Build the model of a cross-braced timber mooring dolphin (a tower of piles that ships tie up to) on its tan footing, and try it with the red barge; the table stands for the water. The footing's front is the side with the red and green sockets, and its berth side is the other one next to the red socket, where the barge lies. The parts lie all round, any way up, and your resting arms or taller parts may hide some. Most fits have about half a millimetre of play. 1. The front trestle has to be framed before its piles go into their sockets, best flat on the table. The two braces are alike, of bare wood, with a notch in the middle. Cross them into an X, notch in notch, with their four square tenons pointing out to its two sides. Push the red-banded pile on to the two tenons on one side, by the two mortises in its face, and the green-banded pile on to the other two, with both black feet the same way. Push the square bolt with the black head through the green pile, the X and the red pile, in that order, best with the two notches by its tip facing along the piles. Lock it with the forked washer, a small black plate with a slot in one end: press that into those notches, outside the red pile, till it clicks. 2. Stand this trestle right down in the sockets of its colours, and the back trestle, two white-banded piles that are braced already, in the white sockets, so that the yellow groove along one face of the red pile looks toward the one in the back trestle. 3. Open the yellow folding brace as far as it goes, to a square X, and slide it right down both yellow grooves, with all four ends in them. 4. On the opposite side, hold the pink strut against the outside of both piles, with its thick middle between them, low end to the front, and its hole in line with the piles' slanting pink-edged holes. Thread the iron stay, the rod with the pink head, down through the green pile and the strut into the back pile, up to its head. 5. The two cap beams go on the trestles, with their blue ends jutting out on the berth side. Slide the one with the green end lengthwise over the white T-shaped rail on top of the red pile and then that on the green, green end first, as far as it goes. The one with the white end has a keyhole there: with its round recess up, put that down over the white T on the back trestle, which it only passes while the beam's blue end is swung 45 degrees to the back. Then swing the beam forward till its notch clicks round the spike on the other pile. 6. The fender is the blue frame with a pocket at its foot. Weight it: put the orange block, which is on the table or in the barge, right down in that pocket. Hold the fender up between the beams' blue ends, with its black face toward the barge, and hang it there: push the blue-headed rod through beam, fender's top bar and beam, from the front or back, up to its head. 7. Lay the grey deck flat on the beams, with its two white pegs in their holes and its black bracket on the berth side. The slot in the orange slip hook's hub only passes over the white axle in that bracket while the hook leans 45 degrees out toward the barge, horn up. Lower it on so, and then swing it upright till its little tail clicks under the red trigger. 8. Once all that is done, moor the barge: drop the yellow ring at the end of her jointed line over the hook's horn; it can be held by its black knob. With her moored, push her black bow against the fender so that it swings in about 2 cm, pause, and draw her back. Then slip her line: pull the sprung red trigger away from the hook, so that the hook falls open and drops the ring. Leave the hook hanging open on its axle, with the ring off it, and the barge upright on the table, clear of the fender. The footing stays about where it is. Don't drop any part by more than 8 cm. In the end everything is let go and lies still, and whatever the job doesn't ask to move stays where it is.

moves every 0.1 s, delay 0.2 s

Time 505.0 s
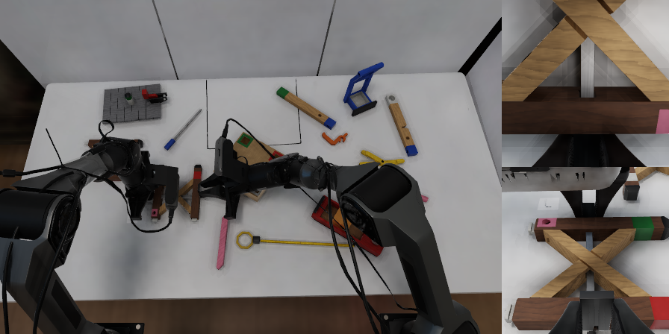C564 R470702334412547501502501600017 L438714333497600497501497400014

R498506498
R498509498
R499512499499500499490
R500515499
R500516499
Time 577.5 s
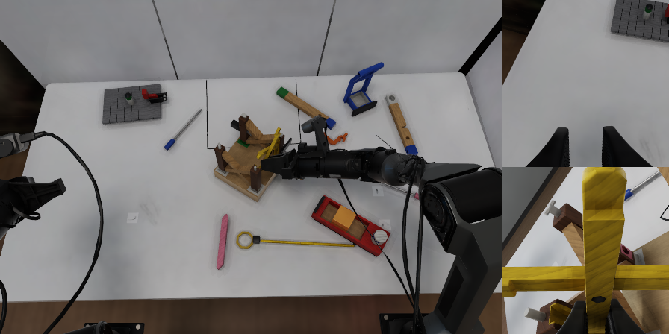C564 R507683342408534518538571559010 L408638311479573566595499531019

R500513499
R500514499
R500513499
R500512499
R499512499
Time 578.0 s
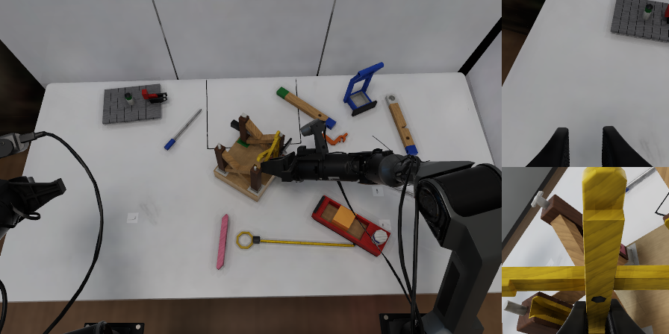C564 R507686342408534518538571559010 L408638311479573566595499531019

R499514499
R500512499
R500512499
R500513499
R500514499
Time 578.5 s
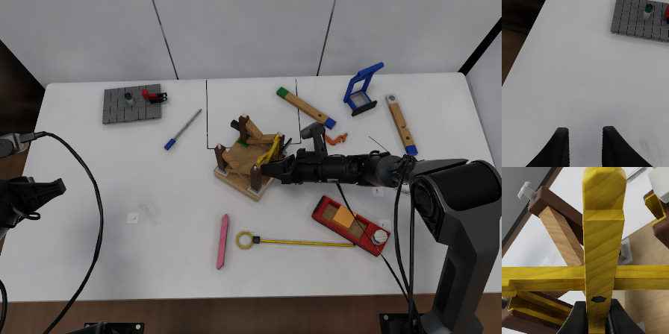C564 R507689342408534518538571559010 L408638311479573566595499531019

R500512499
R500511499
R500512499
R499513499
R500512499
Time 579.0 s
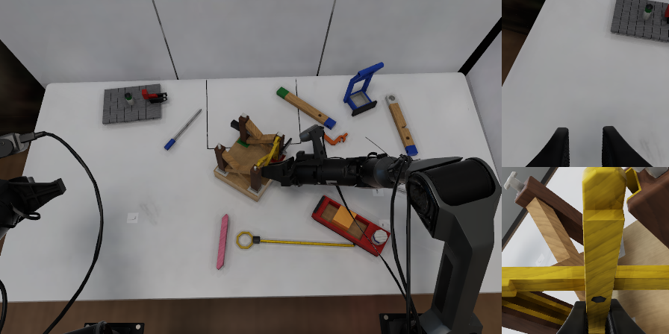C564 R507692341408534518538571559010 L408638311479573566595499531019

R500512499
R499514499499500500491
R499517500
R500500500500500500491
R500500500500500500491
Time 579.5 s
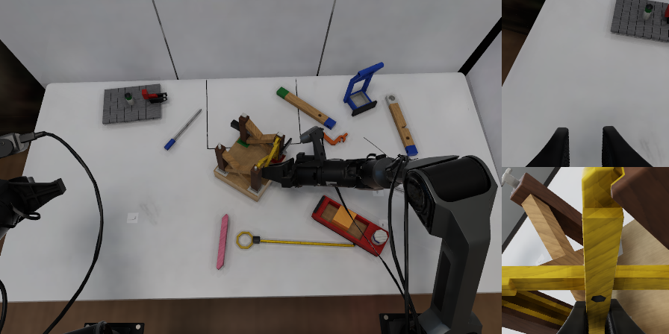C564 R507693342407532518536572560010 L408638311479573566595499531019

R500502500
R500502500
R500504499
R500507498498500499491
R501509497
R501511497497500498491
R501514496497500497491
R501517496497499496491
R501519495496499495491
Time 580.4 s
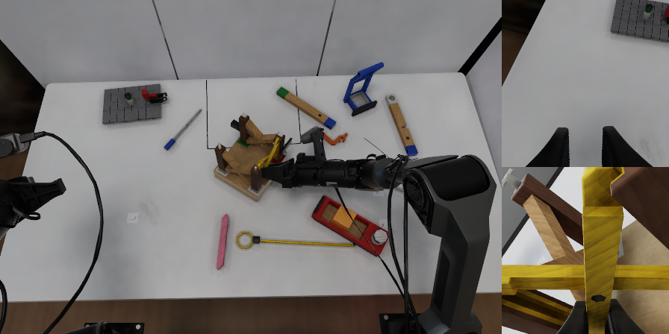C564 R507693342407532518536572560010 L408638311479573566595499531019

R501521495496499495491
R500520496497498495491
R499522496497498495491
R499522496498498495491
R499521496498498495491
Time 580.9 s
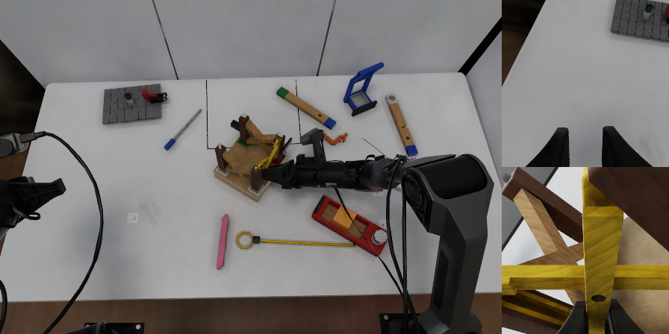C564 R507696341407533518537572559010 L408638311479573566595499531019

R500521496498498494491
R501522495497498494491
R501521495497498494491
R502522493496498494491
R502525493495499493491
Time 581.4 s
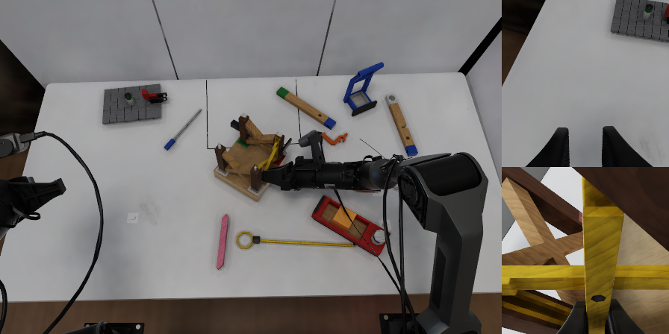C564 R507698341408534517538572559010 L408638311479573566595499531019

R503526492495499493491
R504529491494499492491
R505532491494499492491
R505533490493499491491
R505536489492499490491
R506538488492499490491
R506539488491499490491
R506539488491499490491
R506538488492499490491
R500500500500500500491
hold
R500505499
R500506498
R500506498499500498514 L510506501502504498524
R500505498499500498507 L521513502504507496524
R500505498 L536520506506512493512
R500505498 L546521508509515490500
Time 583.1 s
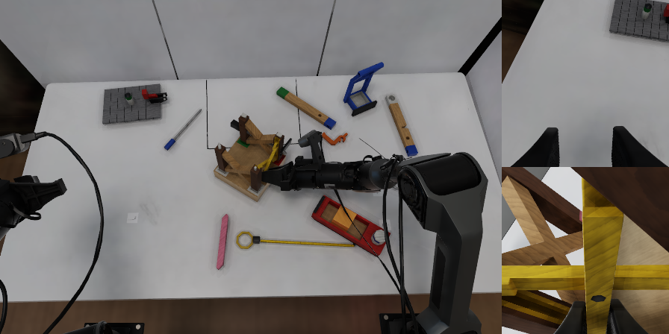C564 R507698341408535517538572559019 L410640311482573566596497529041

R507501497 L558519510512518486500
R514497496499499500500 L567517511513520484500
R519494495 L574514509514521481500
R523491495 L577512506513521479500
R528489494499503499500 L577512500511518476500
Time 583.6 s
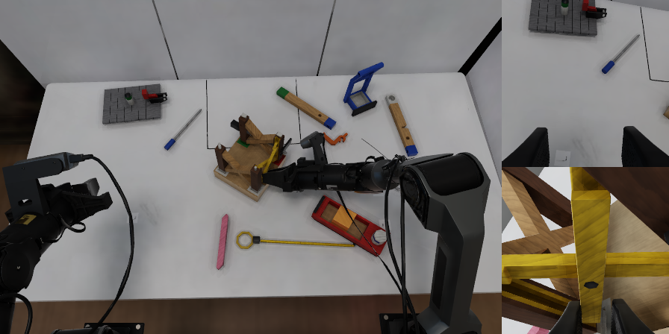C564 R510698340408536516538571559017 L434649315513563576598479501042

R532485492499505497500 L577513495509516475500
R541485499499513493500 L572521488505512477500
R550487508499521488500 L566529485500510478500
R537494508499517490500 L542522488498503487500
R545496518499523489500 L529519491498500492500
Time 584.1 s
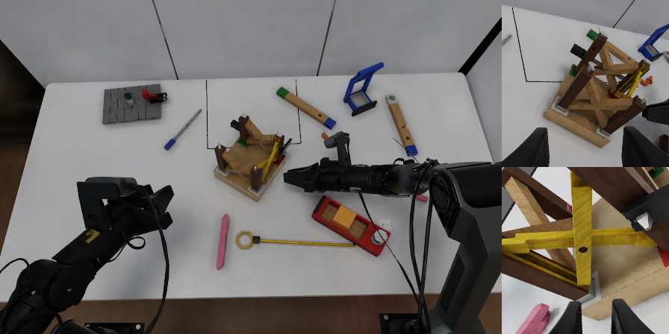C564 R525693339414543527550568553017 L466656313551544574583450473042

R532498514499517493500 L516525491497496502500
R546498521499524490500 L519543485495495507500
R560497525498530488500 L516562482494494519500
R575496528497537486500 L515571481495494525500
R583496525495540487500 L511565485500496529500
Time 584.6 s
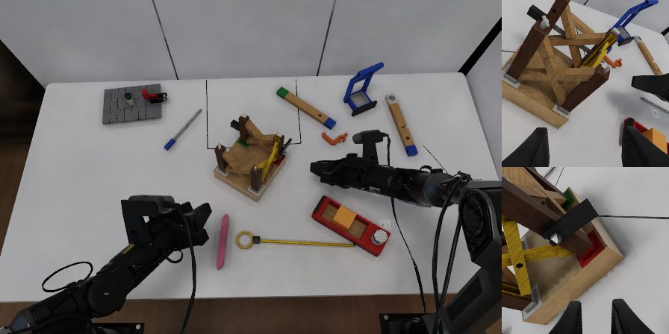C564 R542692346433555550573559534017 L479669308551548571582447477042

R585496519494541489500 L510557489502497529500
R586496510492542491500 L507544499502496522500
R587495503492542493500 L504536507501494517500
R586495492490543495500 L500521507501495510500
R584495485488544497500 L499509504501497505500
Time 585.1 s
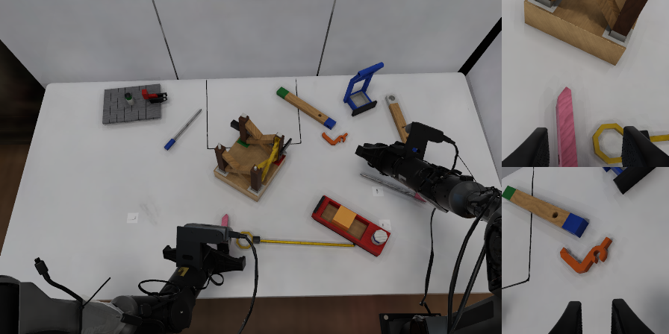C564 R576690354480568571588545482017 L484694304525565571597482482042

R576495476487545501500 L498502502
R569495470486545504500 L498500501
R556496463486545507500
R548497459486544509500
R533499458485541514500
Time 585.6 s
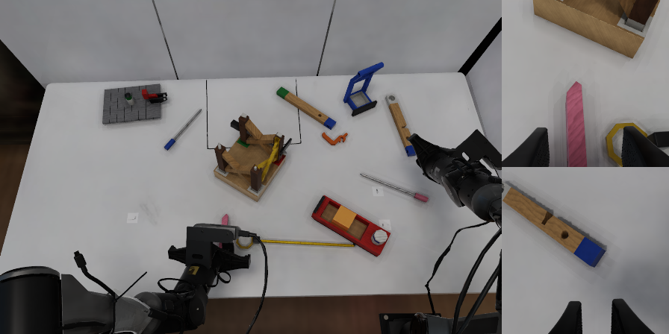C564 R606690343520582554558535426017 L483696305521566572598485485042

R520500458485541519500
R503500463485538524500
R493500468485536527500
R484500480487532531500
R479501489489529533500
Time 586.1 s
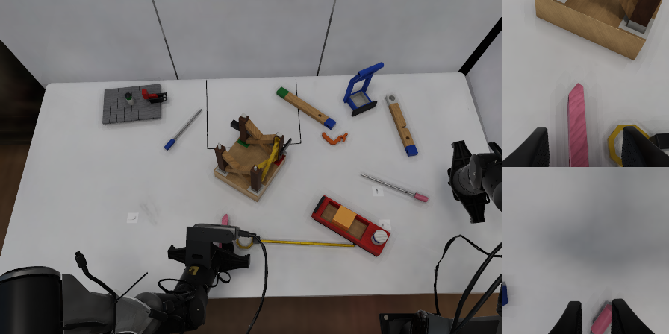C564 R613691326518596522499522402017 L483696305521566573598486485042

R482506503493526532500
R489509514496523529500
R494519516498516520500
R495526514499509511500
R497520508499504505500
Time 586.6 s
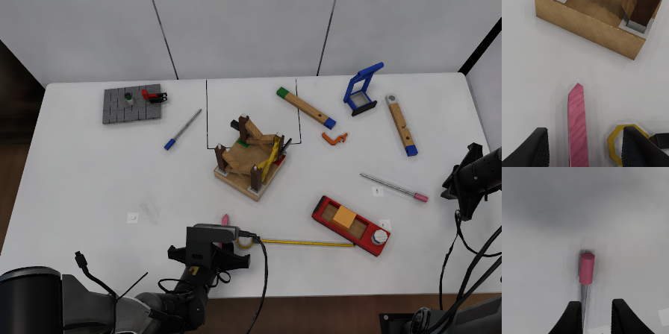C564 R608694327484598511459503409017 L483696305521566573598486485042

R500510506
R501504504
R501502502
R501502502
R501501502
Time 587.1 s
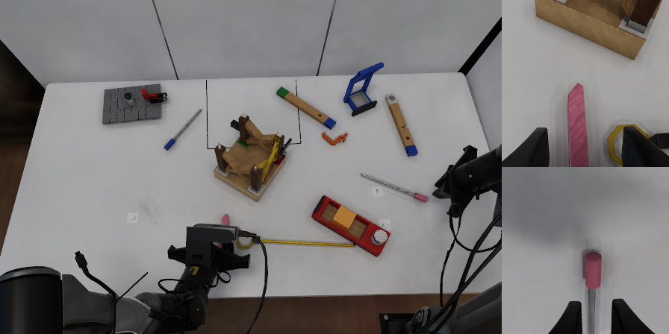C564 R607699328480597510456501410017 L483696305521566573598486485042

R501501502
R501500502
R501499502
R501499502
hold
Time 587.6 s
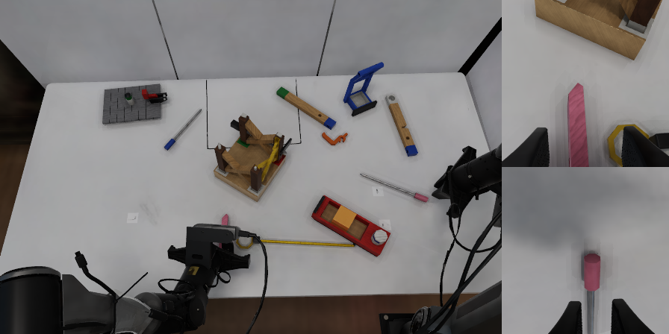C564 R607700328480597510456500410017 L483696305521566573598486485042

hold
hold
hold
R497511501500500500526
R495521501500500500526
R495519501500500500514
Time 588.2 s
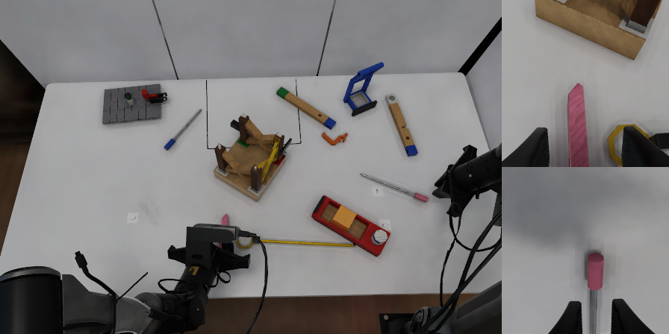C564 R607700329480597510456500410029 L483696305521566573598486485042

R493520498
R493519498
R493520497
R494518497
R495512497
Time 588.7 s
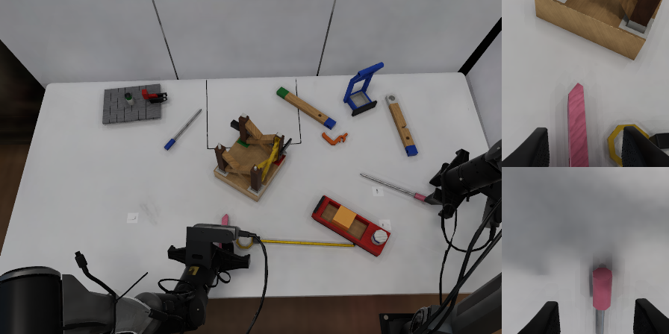C564 R606707330480597511455501411042 L483696305521566573598486485042

R495510496
R495509496
R494511495
R494511496
R494512496
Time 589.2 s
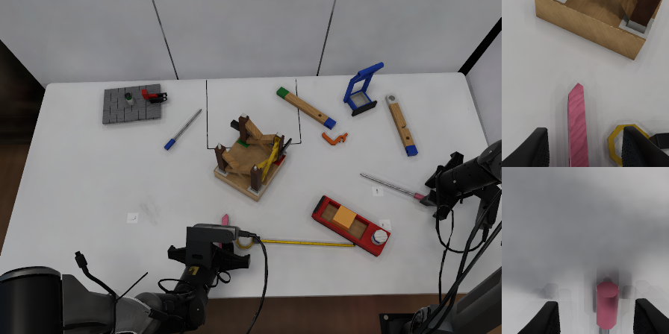C564 R605711331480597511455501411042 L483696305521566573598486485042

R495509496
R496506495
R497504495
R496503495
R496503495
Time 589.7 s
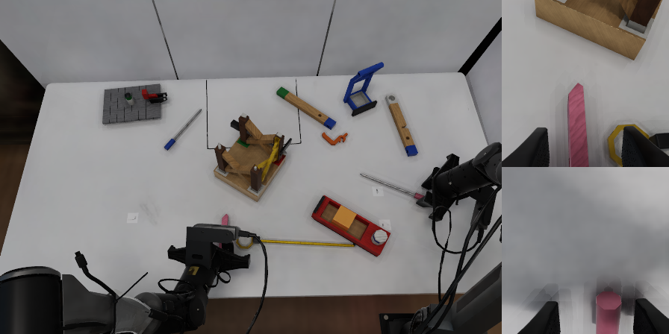C564 R605714331481597512455502411042 L483696305521566573598486485042

R496503495
R497502495
R498501497
hold
hold
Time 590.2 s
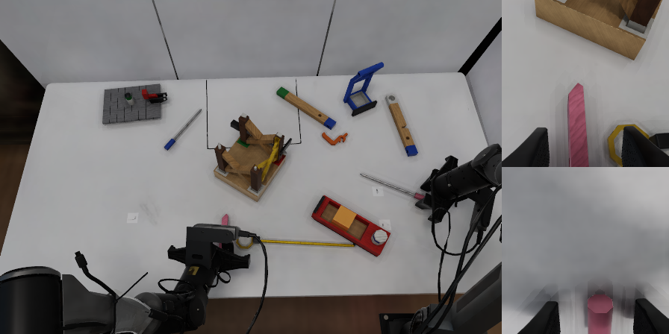C564 R604714330480597510456501410042 L483696305521566573598486485042

hold
R500500500500501500460
R500500500500501500460
R500500500500501500473
R500500500500501500489
